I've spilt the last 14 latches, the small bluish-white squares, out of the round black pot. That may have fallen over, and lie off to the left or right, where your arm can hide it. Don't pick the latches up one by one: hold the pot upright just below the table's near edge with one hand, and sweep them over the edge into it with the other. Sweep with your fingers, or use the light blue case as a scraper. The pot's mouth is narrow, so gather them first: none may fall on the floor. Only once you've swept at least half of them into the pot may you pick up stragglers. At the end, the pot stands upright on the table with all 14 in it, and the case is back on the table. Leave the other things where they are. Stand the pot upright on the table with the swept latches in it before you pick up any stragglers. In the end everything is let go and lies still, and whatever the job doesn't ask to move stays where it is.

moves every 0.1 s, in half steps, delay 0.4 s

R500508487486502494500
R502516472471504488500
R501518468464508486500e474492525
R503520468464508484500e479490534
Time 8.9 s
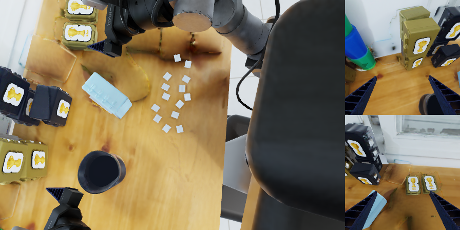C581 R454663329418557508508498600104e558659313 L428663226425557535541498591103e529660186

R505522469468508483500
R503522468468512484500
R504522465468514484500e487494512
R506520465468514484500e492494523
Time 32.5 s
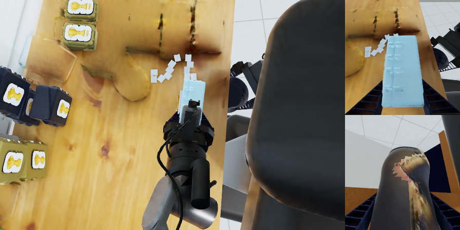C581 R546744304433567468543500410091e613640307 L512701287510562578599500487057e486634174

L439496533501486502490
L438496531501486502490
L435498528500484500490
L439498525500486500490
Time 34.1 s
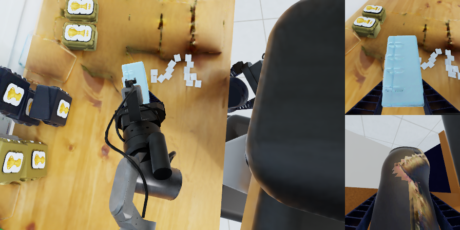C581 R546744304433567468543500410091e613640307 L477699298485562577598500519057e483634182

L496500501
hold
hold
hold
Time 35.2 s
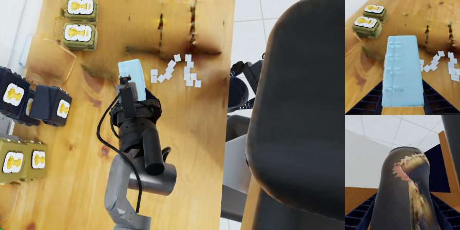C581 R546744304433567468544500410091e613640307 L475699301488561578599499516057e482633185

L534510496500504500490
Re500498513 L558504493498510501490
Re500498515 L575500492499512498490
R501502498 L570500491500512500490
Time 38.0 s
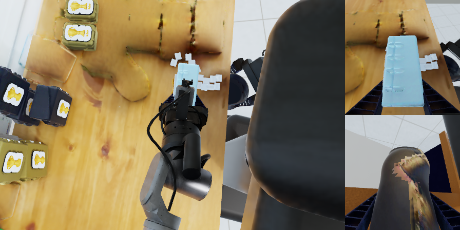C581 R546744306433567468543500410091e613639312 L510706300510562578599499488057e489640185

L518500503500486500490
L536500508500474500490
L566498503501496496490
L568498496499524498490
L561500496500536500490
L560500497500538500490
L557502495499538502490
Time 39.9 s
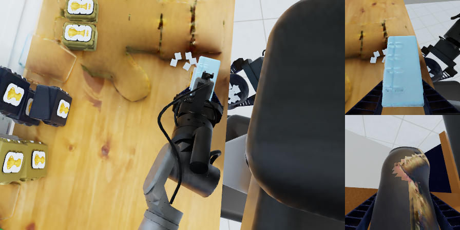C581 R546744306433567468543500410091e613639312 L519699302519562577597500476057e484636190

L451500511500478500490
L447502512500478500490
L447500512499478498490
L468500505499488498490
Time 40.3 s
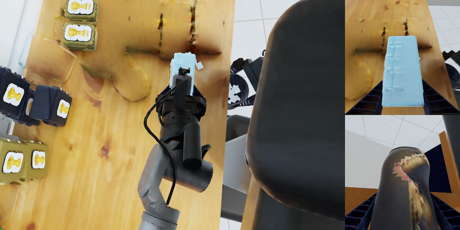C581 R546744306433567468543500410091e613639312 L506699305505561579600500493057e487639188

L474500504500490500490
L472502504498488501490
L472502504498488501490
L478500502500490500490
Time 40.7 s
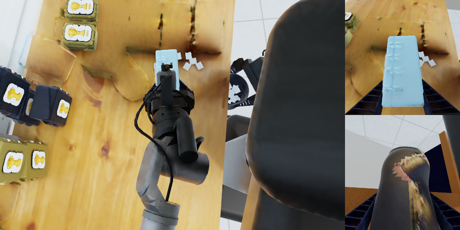C581 R546744306433567468543500410091e613639312 L497699307495561579600500507057e490643189

L482502501500492500490e512510498
L484502501500494500490
L485502500500494500490
L484502501500494500490
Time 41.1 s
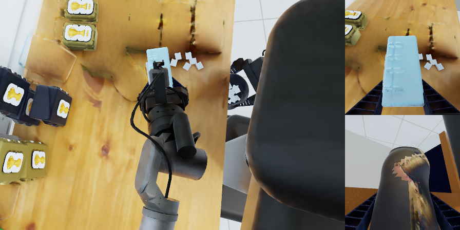C581 R546744306433567468543500410091e613639312 L492698308489562578599500514057e491644190

L486502502499494498490
L487500500
L494500500
L496500499
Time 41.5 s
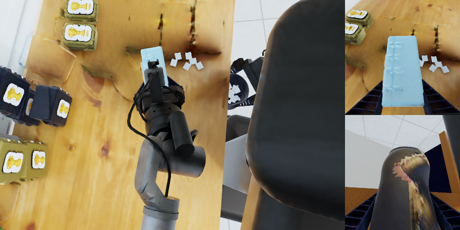C581 R546744306433567468543500410091e613639312 L489699309486561578598500518057e493645190

hold
hold
hold
hold
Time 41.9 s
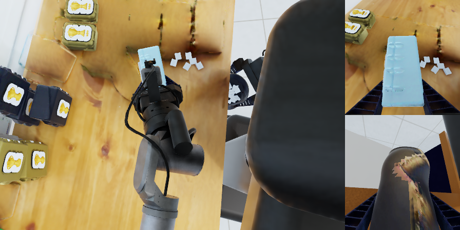C581 R546744306433567468543500410091e612639312 L488699309485562577598499520057e493645192

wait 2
R503500524 L506504527500498500490
R506500548 L511506557500496500490
R507504544 L510502547
R506504542 L503522524501496502490
R507502552 L503542518499494502490
R505502544 L514536511
R503502516 L511522501
L530510503500516500490
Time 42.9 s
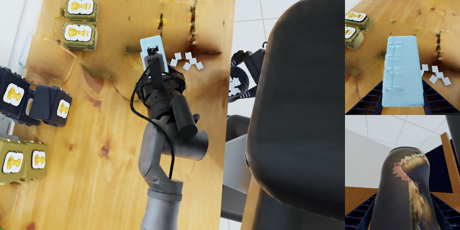C581 R547744313433567468544500410091e611640316 L489700317483561577598500522057e495647199

L557504508502530499490
L559500507500534500490
L560502505500534500490
L558500506501536502490
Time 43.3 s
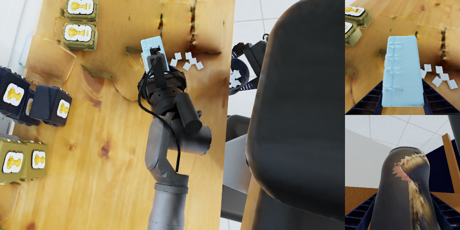C581 R547744319433567468544501410091e609641319 L491705319483562577598500522057e498649201

L558502506499536502490
L557500502499532502490
L560500497501526502490
L564502491500522500490
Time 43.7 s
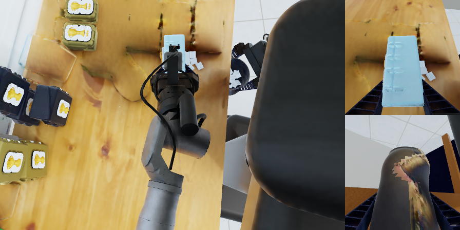C581 R547744319433567468543500410091e609641319 L504705320502561579600499498057e492644203

L568500490500522500490
L569500488500522500490
L569500486502520499490
L555500490502516499490
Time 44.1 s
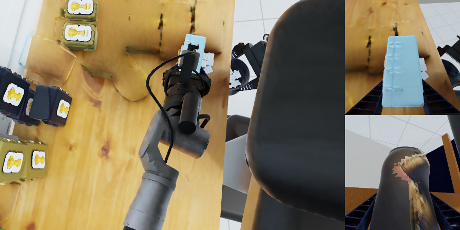C581 R547744319433567468543500410091e609641319 L515706320517562576598500478057e487638207

L541498492500512500490
R498500488 L531500493500510500490
R498500478 L530500495500508500490
R497498470 L528498496500508500490
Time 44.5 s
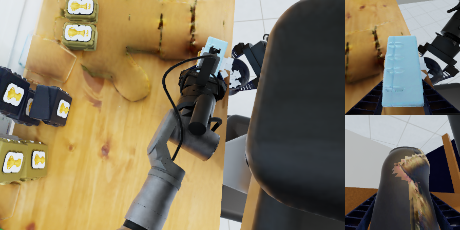C581 R547744319433567468543500410091e609641319 L528706318528562574594500465057e486637210

R498498471 L528498496500508500490
R498498471 L527500494500508500490
R498500471 L530500495499508498490
R498500480 L508474500501506498490
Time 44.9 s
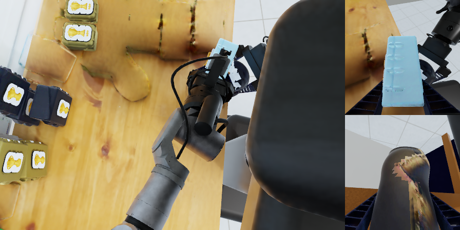C581 R547744317433567468543500410091e610640318 L533706317532562572591500459057e486636211

R500500492 L484450503
L456462492502492501490
L443486475501482502490e497516440
L437502465498478499490
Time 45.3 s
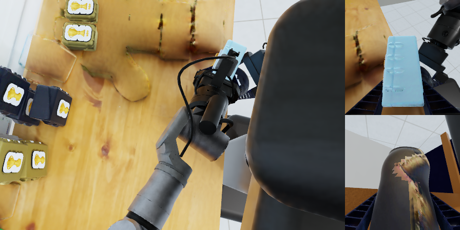C581 R547744312433567468543500410091e611640315 L538705316536562570589499455057e486635212

L463498480501486498490
L465498473502486499490
L460498458500484500490
L450500446499482498490
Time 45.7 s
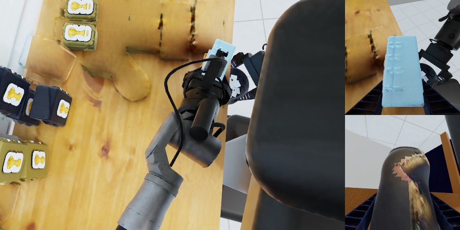C581 R546744311433567468543500410091e611640314 L528700313530562572592500462057e483633206

L471498465501488498490
L470498463502488499490
L461496455502486499490
L452502443500482500490
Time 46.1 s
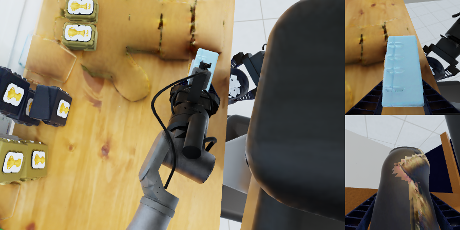C581 R546744311433567468543500410091e611640314 L518700306521562575596500473057e483635195

L470498463500488500490
L472498462499488498490
L460496456502486499490
L453500447500484500490
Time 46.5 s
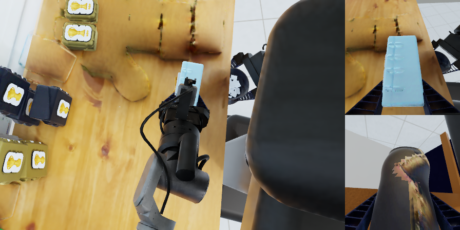C581 R547744311433567468543500410091e611640314 L510700297513562578599500483057e485636183

L470498463499488498490
L474496470502490499490e519500465
L475496472502492499490e519500465
L477498473500492500490
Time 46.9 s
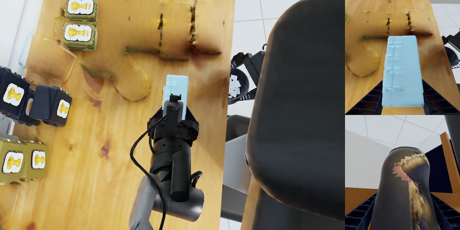C581 R547744311433567468543500410091e611640314 L501700288505562578600500493057e487634173

L484496480500494500490
L489498483500494500490
L490500486
L493500490
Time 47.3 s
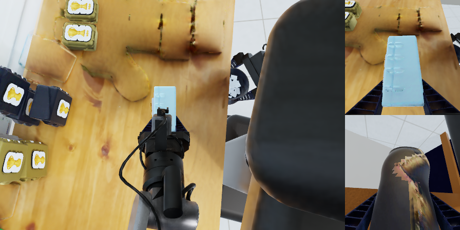C581 R547744311433567468543500410091e611640314 L495699282500562578600500500057e490633165

L493498490502498499490
L491500490
L493500490500496500490
L493500490
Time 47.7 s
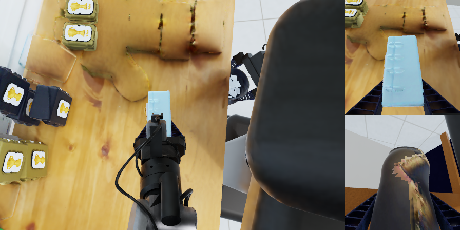C581 R547744311433567468543500410091e611640314 L492699279497562578600500504057e491632162

L498500494
hold
hold
hold
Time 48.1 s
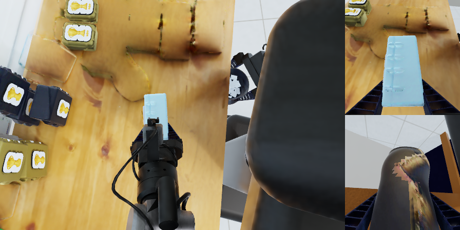C581 R547744311433567468543500410091e611640314 L490699277495562579600500506057e492631161

hold
R528500496 L502520499
R555500494 L502544499
R566482497 L501544496
R556460500499500498490 L501526498
R542442506 L500510500500500500528
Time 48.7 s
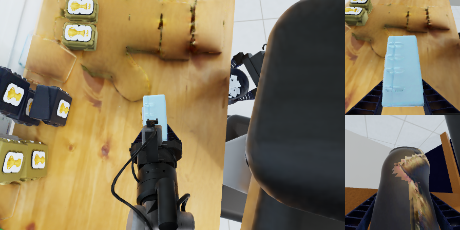C581 R547744311433567468544501410091e612639314 L490699276495561579600500506057e492631160

R531434514500498500490 L500506500500500500529
R526432517 L499504498500500500524
R516458512 L501504498498500501506
R513460515500498500490 L501504498
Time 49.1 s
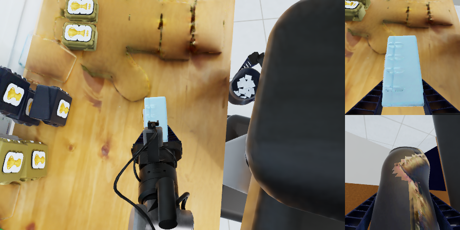C581 R558739310433567467544500410091e617634313 L490705276495561579600500506058e494634161

R515446523 L501504498
R524434530
R515460516
R506448527500498500490e513466502 L498460478499502498500
